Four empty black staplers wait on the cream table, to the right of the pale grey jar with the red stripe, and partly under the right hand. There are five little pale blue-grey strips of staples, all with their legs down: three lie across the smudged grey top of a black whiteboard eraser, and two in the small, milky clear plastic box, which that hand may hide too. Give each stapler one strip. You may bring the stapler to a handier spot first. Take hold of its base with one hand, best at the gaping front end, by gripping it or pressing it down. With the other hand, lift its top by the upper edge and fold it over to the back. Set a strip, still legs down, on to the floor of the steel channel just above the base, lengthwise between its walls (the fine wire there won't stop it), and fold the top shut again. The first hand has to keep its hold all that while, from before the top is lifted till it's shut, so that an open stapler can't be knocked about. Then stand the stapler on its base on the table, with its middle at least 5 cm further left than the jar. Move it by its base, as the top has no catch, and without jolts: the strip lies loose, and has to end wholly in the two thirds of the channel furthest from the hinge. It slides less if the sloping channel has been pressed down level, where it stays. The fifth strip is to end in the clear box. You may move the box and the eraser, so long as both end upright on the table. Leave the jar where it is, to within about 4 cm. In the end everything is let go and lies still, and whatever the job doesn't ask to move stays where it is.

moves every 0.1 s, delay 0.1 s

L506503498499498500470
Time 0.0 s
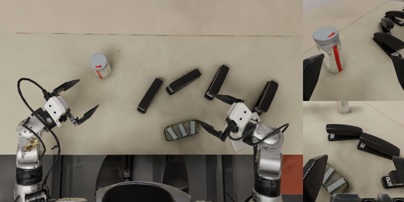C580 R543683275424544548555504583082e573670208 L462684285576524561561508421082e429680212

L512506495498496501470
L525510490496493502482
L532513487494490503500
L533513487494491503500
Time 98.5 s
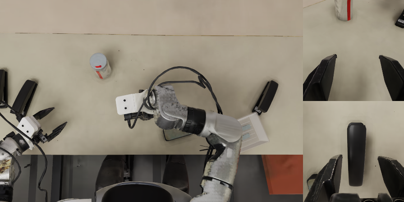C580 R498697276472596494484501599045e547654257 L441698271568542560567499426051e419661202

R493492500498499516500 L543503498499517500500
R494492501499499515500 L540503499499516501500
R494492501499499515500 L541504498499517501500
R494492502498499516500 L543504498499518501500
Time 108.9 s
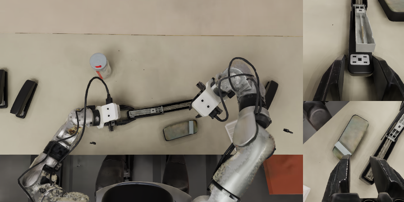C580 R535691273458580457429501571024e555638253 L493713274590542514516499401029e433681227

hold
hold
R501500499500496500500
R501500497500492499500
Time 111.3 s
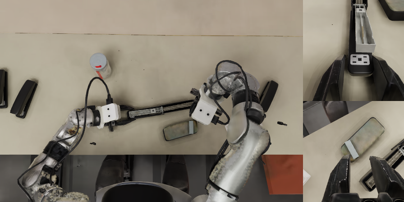C580 R536691269474583451412501548024e552636255 L493713274589543514516499401029e433681227

R501500497500492499500
R502500495501490499500
R503500495501488499500 L500500500500500499490
R503502493502484499500
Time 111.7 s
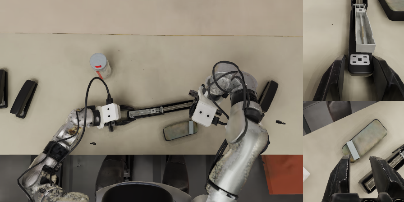C580 R536691268478584450409501541024e551636256 L493713273589543514516499401029e433681227

R503503491504480498500
R503510492504480498500
R504516493503483498500
R503517496502487499500e505513500
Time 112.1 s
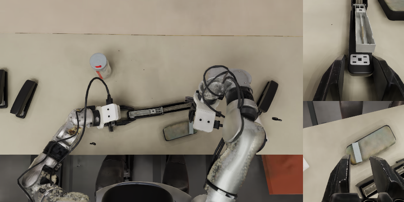C580 R537692266489586450403501523024e549635256 L493713273590542514515499401029e433681227

R503514497502490499500e508512498
R500507499502494500500
R500505501502495500500
R501507500501497500500
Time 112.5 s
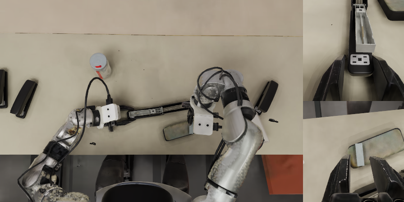C580 R537697264496587451400501509024e550639256 L493713273590542513515499401029e433681227

R501509500501497500500
R500508499501496500500
R500508499501496500500
R500507499501497500500
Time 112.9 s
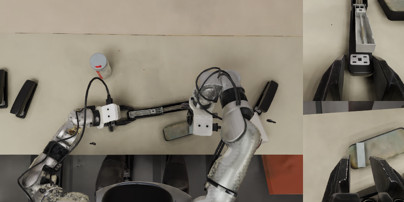C580 R538700264498588452400501506024e550641257 L493713273590542513515499401029e433681227

R500504500
hold
hold
hold
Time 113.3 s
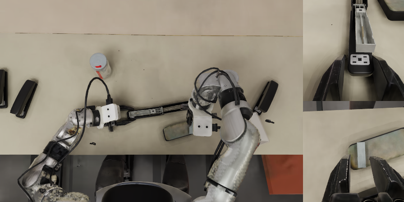C580 R538701264499588452400501504024e550642257 L493713273590542513515499401029e433681227

hold
R498506500500498500500
R497512501499496500500
R497515503500496500500
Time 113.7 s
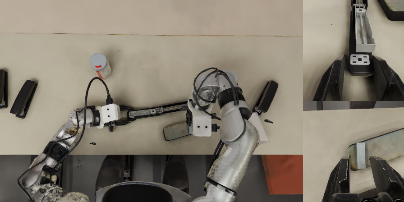C580 R537703264500588452400501502024e549644257 L493713273590542513515499401029e433681227

R497515504501496500500
R499510503
R501507502
R501503502
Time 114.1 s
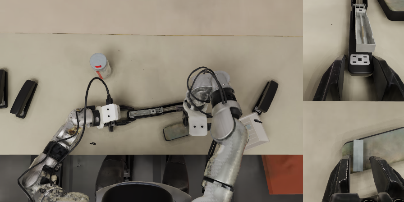C580 R536708265502588452400501498024e547649258 L493713273590542513515499401029e433681227

hold
hold
hold
R501501499499501500485
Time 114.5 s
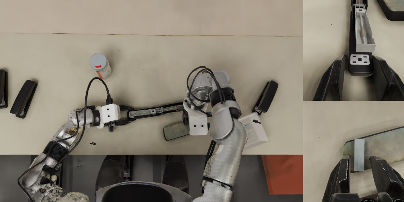C580 R536708265502588453400501497024e546650258 L493713273590542513515499401029e433681227

R501501499499501500485
R500501499499501500492
R499501498
R499501498
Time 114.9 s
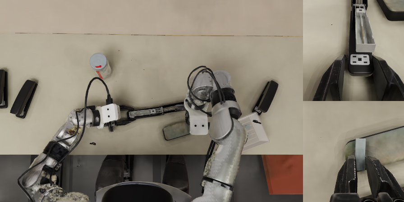C580 R537708265502588452400501498012e546650258 L493713273590542513515499401029e433681227

R499501498
hold
hold
hold
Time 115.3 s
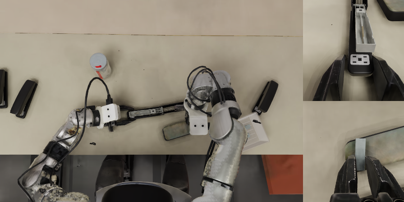C580 R537708265502588452400501498012e546650258 L493713273590542513515499401029e433681227

hold
R498495499500501501500
R497489499500502501500
R492488501501508500500
R488490504502513500500
R482492505502519500500
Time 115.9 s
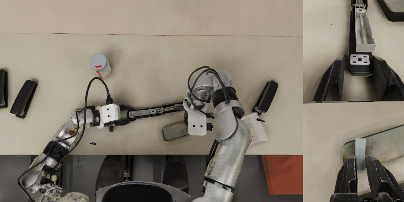C580 R535706265499588452400501504012e548646258 L493713273590542513515499401029e433681227

R479493505503521500500
R478492506503523499500
R477493505503523499500
R477493505502524499500e507486495
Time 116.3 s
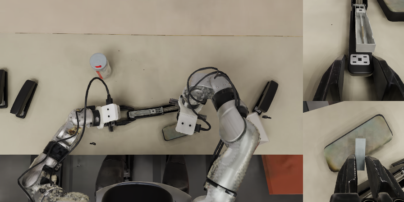C580 R528704267488590457404502529012e549640257 L493713273590542513515499401029e433681227

R477493505502524499500e507487495
R475491507503523500500
R474491507503523500500
R475491506503523500500
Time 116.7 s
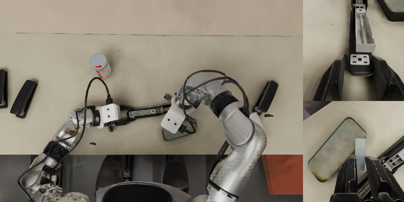C580 R520703268479591464417503555012e551635255 L493713273590542513515499401029e433681227

R476492505502524499500
R476491505502524499500
R476491505502524499500
R476492505501523499500
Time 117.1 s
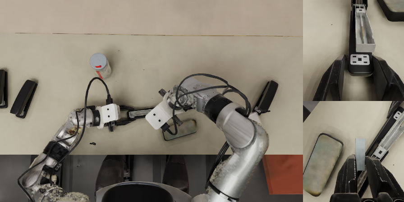C580 R513701271473593474433502575012e549630255 L493713273590542513515499401029e433681227

R476492505501523499500
R475491505501523499500
R476490504501521499500
R482492503501515500500e494497501
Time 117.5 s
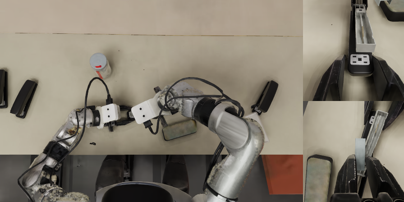C580 R505699273470594485460502592012e545627255 L493713273590542513515499401029e433681227

R484493503501512500500e496499501
R484492503501511501500
R486493503501510500500
R488493502501507501500
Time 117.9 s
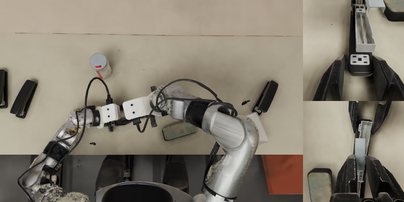C580 R501698273470595491476502597012e543626256 L493713273590542513515499401029e433681227

R490496502501504502500
R492500502501502502500
R492502502
R493502502501501502500
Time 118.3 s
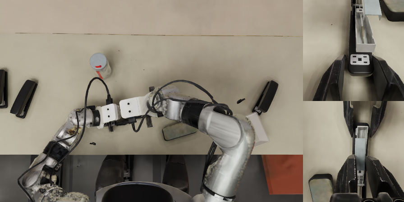C580 R499699274470595493481502598012e541626256 L493713273590542513515499401029e433681227

R494499502
R495497501
R495496501
R495496501
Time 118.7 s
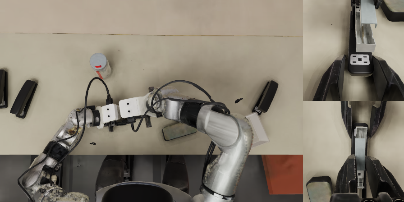C580 R499700274470595494483501598012e541627257 L493713273590542513515499401029e433681227

R495496500
R495496500
R496497500
R497497500
R498498501
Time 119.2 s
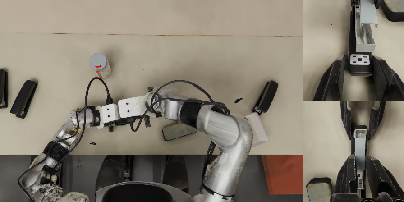C580 R498700274469595494482501598012e541627257 L493713273590542513515499401029e433681227

hold
hold
hold
hold
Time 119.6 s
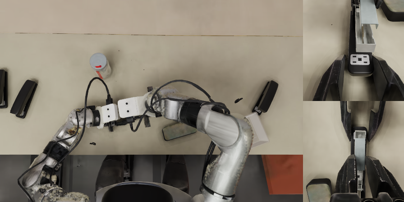C580 R497700274468595494482501598012e541627257 L493713273590542513515499401029e433681227

R500501501
R500503501
R500505500
R501506499
R501507499
R501508499
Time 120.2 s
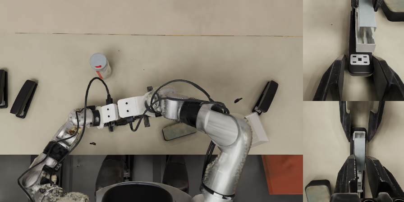C580 R497700274468594494482501598012e540628257 L493713273590542513515499401029e433681227

R502508499
R502508498
R502508498
R502508498
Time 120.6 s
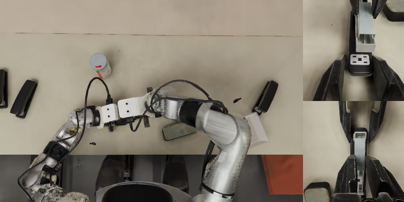C580 R497702274467594494483501599012e540629257 L493713273590542513515499401029e433681227

R501508500
R501508501
R501508501
R502508500
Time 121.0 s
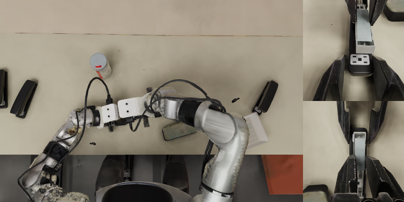C580 R497703274467594494483500599012e540630258 L493713273590542513515499401029e433681227

R503510498
R503511498
R503511498
R503508498
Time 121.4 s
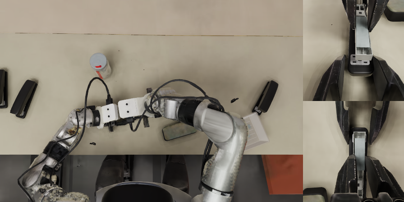C580 R496706274467594494483500599012e540632258 L493713273590542513515499401029e433681227

R503505498
R503504498
R503504498
R503504498
R502503498
